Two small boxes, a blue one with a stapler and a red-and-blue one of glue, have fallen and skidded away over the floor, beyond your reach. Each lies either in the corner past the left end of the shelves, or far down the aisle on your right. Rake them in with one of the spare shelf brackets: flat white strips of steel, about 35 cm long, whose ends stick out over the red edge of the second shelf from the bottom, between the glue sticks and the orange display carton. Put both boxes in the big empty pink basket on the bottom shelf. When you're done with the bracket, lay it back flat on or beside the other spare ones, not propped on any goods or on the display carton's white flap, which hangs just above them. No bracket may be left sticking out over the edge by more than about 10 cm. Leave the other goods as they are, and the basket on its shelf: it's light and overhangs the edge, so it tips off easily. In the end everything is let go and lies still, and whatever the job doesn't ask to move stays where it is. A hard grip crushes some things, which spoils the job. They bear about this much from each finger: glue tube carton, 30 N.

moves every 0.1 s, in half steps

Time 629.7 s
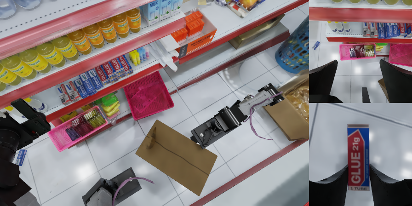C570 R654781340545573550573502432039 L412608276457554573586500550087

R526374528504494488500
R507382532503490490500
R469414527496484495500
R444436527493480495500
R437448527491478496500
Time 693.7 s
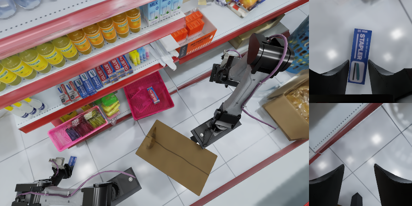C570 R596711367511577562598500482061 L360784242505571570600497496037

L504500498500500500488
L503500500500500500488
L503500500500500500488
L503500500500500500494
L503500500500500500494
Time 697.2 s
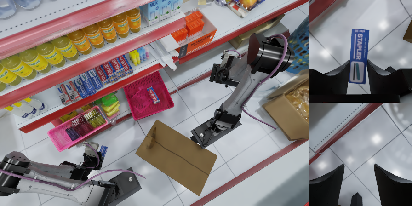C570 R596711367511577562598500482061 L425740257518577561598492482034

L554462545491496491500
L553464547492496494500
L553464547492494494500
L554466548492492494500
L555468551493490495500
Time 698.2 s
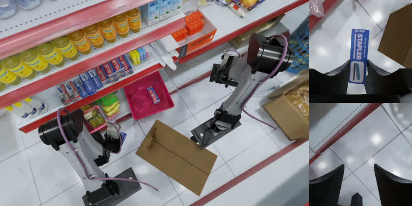C570 R596711367511577562598500482061 L453730276525582552596487474034

L540474575508480503500
L538476578509478504500
L534476590514476505500
L530476600517476504500
L529476604518476505500
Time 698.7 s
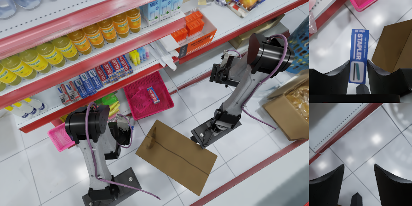C570 R596711367511577562598500482061 L464729287520581555597490479034

L527476607520476507500
L527478607520476507500
L525480606520476507500
L523484607520476507500
L522490604518476505500
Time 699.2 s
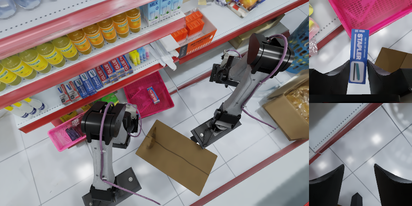C570 R596711367511577562598500482061 L472728305513576564599495486034

L521496598515476506500
L519508592513476506500
L519512592513476506500
L516512592514476505500
L514518591511474505500
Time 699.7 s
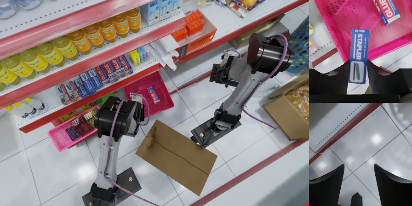C570 R596711367511577562598500482061 L479732321505572569600498495034

L513522592509472504500
L513524590508470503500
L511530589506468502500
L507532583503466502500
L506530575503468502500
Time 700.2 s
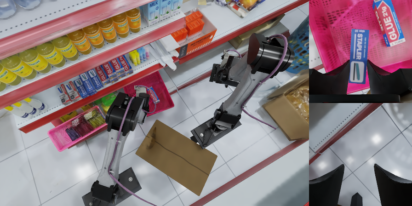C570 R596711367511577562598500482061 L483741336493574567600500510034

L501514557506474502500
L497514547509480501500
L493518537506484502500
L494522530503486502500
L491520523503488502500
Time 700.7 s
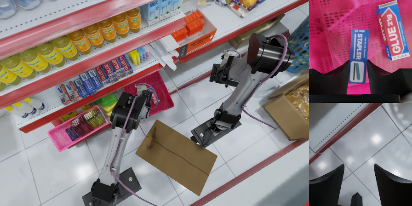C570 R596711367511577562598500482061 L483747341488575565598500518034

L493512524505490503500
L493508524505490503500
L491506523505492503500
L491506523505492503500
L491508523503492502500
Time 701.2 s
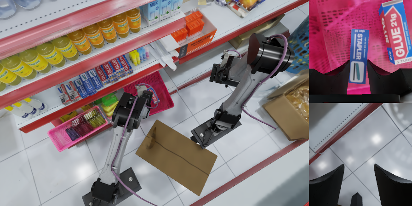C570 R596711367511577562598500482061 L483750342487575565598500520034

L491504520503492502500
L491498520506492502500
L491494520506494502500
L491492520506494502500
L492492521508494503500
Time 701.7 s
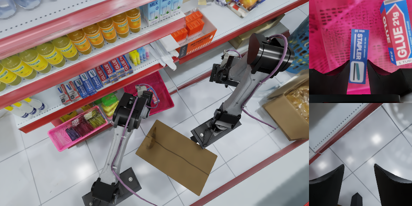C570 R596711367511577562598500482061 L483752342486576564598500521034

L492492521508494503500
L493492517505494503500
L494494513
L497496508
hold
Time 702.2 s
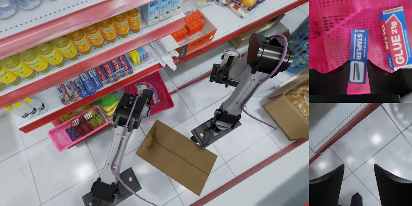C570 R596711367511577562598500482061 L483751345484574566597501523034

L498502496
L500502497
L500502497
hold
hold
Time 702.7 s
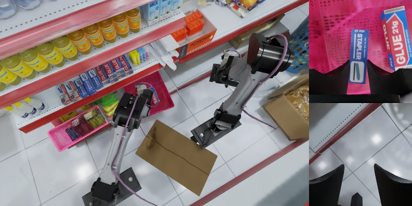C570 R596711367511577562598500482061 L482751344483574565597501523034

hold
L500500500500502500529
L500502500500502500529
L501500498500502500519
hold
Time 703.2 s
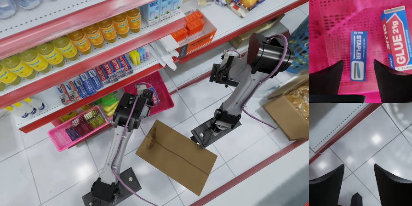C570 R596711367511577562598500482061 L482751344483574565597501523062

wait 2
L505474506504502498500
L509446511508504499500
L508426499510508500500
L510400500513510499500
L506388495516518499500
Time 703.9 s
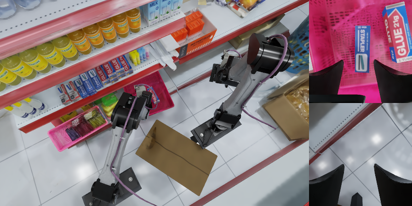C570 R596711367511577562598500482061 L481745340484572567598501522062

L503396482516524499500
L498416457510528500500
L494430439505530503500
L489434439503528502500
L489430443502524501500
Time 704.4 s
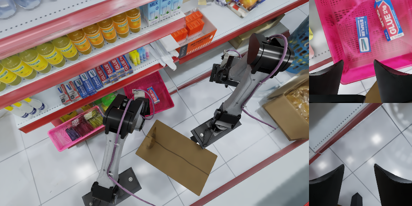C570 R596711367511577562598500482061 L480734328495570571600501507062

L488426448500522500500
L490434461502518501500
L481424450501518498500
L469414429498520499500
L458402414497522498500
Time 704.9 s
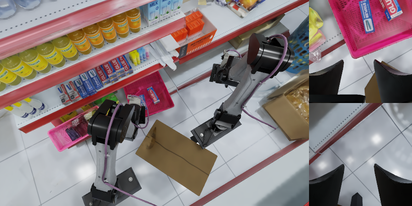C570 R596711367511577562598500482061 L474722312501574568600501497062

L458400414500524497500
L473426437500522497500
L489452460501518498500
L502474484502514497500
L503484490501510498500
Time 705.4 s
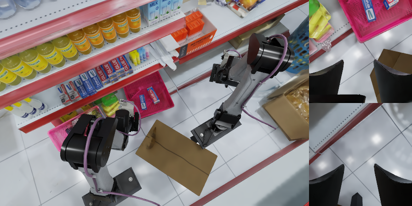C570 R596711367511577562598500482061 L469712302507575566599500489062

L502486497501506498500
L502486497
L502484501
L502482501
L500486500
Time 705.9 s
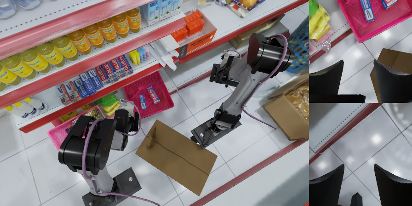C570 R596711367511577562598500482061 L469711302508574566599500488062

L500494497
hold
hold
hold
hold
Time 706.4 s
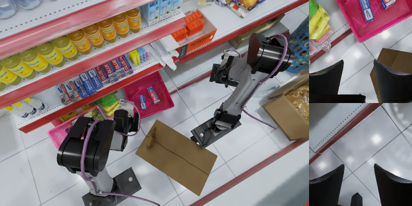C570 R596711367511577562598500482061 L469710302509574566599500487062

hold
hold
hold
hold
hold
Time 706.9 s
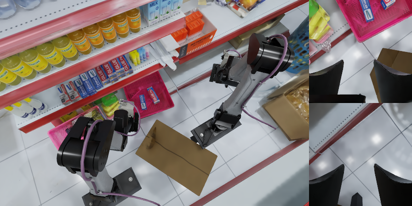C570 R596711367511577562598500482061 L469710302509574566599500487062

hold
hold
hold
hold
hold
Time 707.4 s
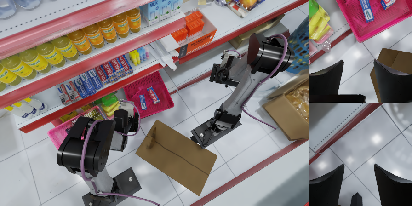C570 R596711367511577562598500482061 L469710302509574566599500487062

done
